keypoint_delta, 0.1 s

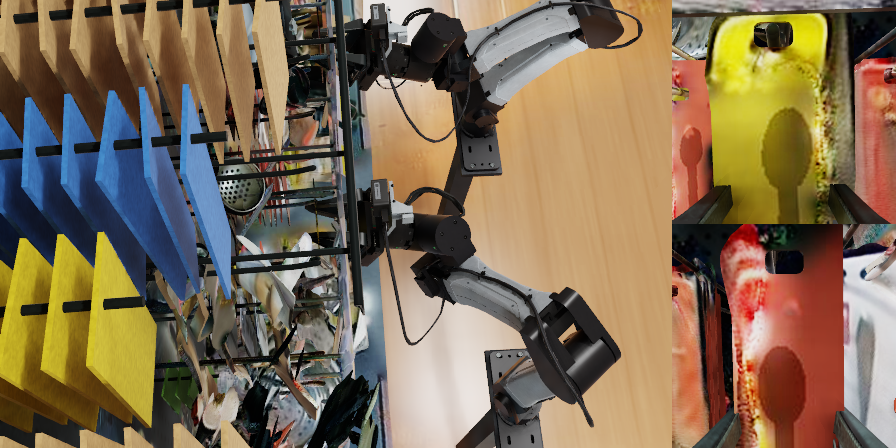R -23 1125 785, -93 -36 -5, -5 0 100, 43. L -28 1098 468, -93 -37 -5, -7 2 100, 43. Camera 1895, 0 92 39, 100 0 0

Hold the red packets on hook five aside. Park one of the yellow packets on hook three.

R501500500500498543504498457 L490505500504498458498500544
